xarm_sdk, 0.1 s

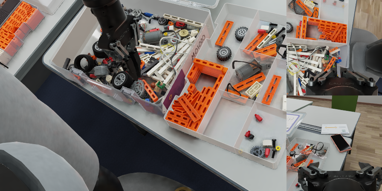R 301 -333 183, 79 19 -58, 26 -97 3, 101. L 276 52 91, -29 -19 -94, -95 -8 31, 11. Camera 67 -355 715, 24 50 -84, 50 -80 -33
right.set_servo_cartesian([300.8, -332.6, 182.5, 177.1, -54.3, 17.4])
right.set_gripper_position(850)
left.set_servo_cartesian([275.9, 52.5, 90.9, 161.5, -8.9, -82.2])
left.set_gripper_position(93)

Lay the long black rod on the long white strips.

left.set_servo_cartesian([277.4, 66.4, 83.2, 160.2, -7.0, -78.2])
left.set_gripper_position(88)
